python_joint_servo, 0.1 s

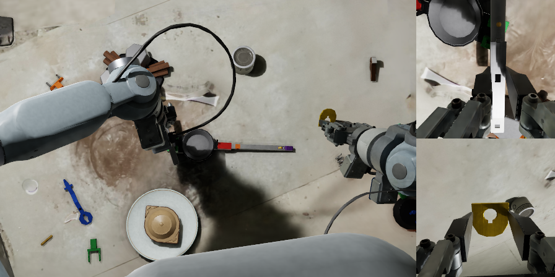R joints 29 27 -132 117 -61 -27 -18, 326 -280 181, 50 19 -84, 8 96 27, 39. L joints 3 -58 75 -85 36 -14 52, 386 85 99, 0 -11 -99, -16 98 -11, 15. Camera 117 19 1204, 20 -3 -98, -14 -99 0
right.servo_j([0.512, 0.479, -2.308, 2.034, -1.070, -0.469, -0.322])
right.gripper.move(0.039)
left.servo_j([0.047, -1.007, 1.310, -1.488, 0.624, -0.247, 0.905])
left.gripper.move(0.015)

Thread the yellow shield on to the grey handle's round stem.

right.servo_j([0.546, 0.489, -2.332, 2.039, -1.213, -0.420, -0.332])
right.gripper.move(0.000)
left.servo_j([0.069, -1.022, 1.255, -1.426, 0.497, -0.248, 0.903])
left.gripper.move(0.000)
